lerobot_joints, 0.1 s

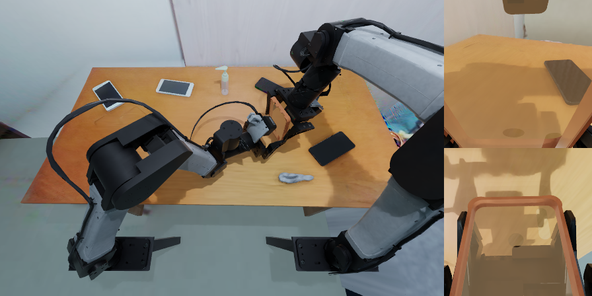R joints 13 115 98 -78 -20 78, 342 -165 125, -15 31 -94, -91 -40 1, 97. L joints -49 134 64 64 17 1, 343 -166 78, 41 -91 -11, -91 -41 0, 84. Camera 54 -3 565, 43 1 -90, 0 -100 -1
{"right_j1.pos": 13.1, "right_j2.pos": 114.6, "right_j3.pos": 98.4, "right_j4.pos": -78.4, "right_j5.pos": -19.6, "right_j6.pos": 78.3, "right_grip.pos": 99, "left_j1.pos": -48.8, "left_j2.pos": 134.5, "left_j3.pos": 63.9, "left_j4.pos": 64.2, "left_j5.pos": 16.8, "left_j6.pos": 1.4, "left_grip.pos": 85}

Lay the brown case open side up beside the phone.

{"right_j1.pos": 13.1, "right_j2.pos": 114.6, "right_j3.pos": 98.4, "right_j4.pos": -78.4, "right_j5.pos": -19.5, "right_j6.pos": 78.3, "right_grip.pos": 93, "left_j1.pos": -48.8, "left_j2.pos": 134.5, "left_j3.pos": 63.9, "left_j4.pos": 64.2, "left_j5.pos": 16.8, "left_j6.pos": 1.4, "left_grip.pos": 79}
